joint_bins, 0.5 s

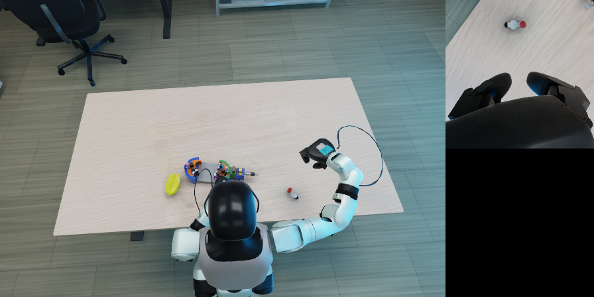R joints -32 -73 -10 34 -21 -59 35, 280 -308 221, -1 1 -100, 70 72 0, 20, tips -11 68 125, -10 95 123, -47 42 56. L joints -14 10 -33 -20 94 5 -38, 227 17 62, 0 1 -100, 72 -69 -1, 32, tips 11 60 126, 12 101 130, 46 40 54. Camera -112 27 1105, 47 -1 -88, -5 -100 -2

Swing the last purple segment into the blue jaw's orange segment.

128 128 128 128 128 128 128 70 128 128 128 128 128 128 128 128 128 125 135 119 129 125 141 131 0 126 137 126 126 119 125 128 128 128
